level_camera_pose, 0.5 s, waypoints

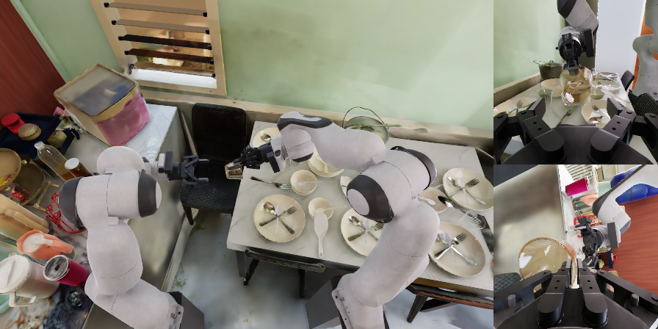R -49 928 654, -93 32 -16, -34 -92 16, 7. L -180 955 636, 99 7 8, 8 0 -100, 85. Camera 1152, -1 82 57, 100 1 0
R488732413407532484466408516007 L455739409599507508508500400085

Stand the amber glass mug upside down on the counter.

R482729414404524486474406520000 L457739410600502508508499400085
